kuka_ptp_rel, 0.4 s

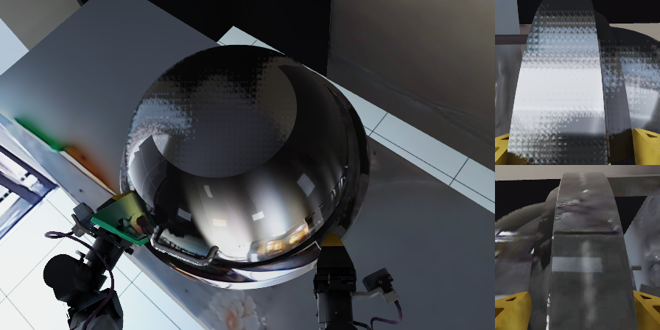R joints 43 119 79 41 20 90, 480 143 235, 92 39 0, 0 1 -100, 62. L joints 51 108 62 46 53 -90, 409 525 238, 100 -4 0, 0 0 100, 68. Camera 276 107 995, 35 29 -89, 41 -90 -13

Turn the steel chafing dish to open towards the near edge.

R: PTP_REL {A1 3.99, A2 -0.22, A3 -0.57, A4 0.10, A5 8.95, A6 -0.28}
R: GRIP(23.7)
L: PTP_REL {A1 0.29, A2 5.92, A3 8.82, A4 -3.36, A5 5.28, A6 0.25}
L: GRIP(26.8)
